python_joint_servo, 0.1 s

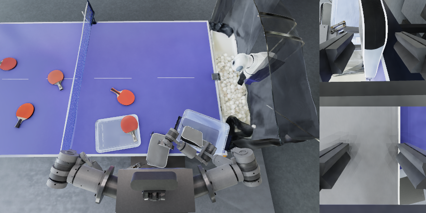R joints 119 -106 -122 -87 6 112 77, 194 -73 45, 5 -1 -100, -35 -94 0, 61. L joints 77 78 39 -58 95 83 -54, 62 97 23, 42 -90 -13, -7 11 -99, 54. Camera 43 -22 1448, 34 0 -94, -1 -100 0
right.servo_j([2.069, -1.851, -2.127, -1.524, 0.098, 1.946, 1.336])
right.gripper.move(0.061)
left.servo_j([1.348, 1.369, 0.689, -1.015, 1.658, 1.443, -0.939])
left.gripper.move(0.054)

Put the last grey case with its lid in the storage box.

right.servo_j([2.072, -1.853, -2.125, -1.527, 0.098, 1.948, 1.335])
right.gripper.move(0.060)
left.gripper.move(0.055)
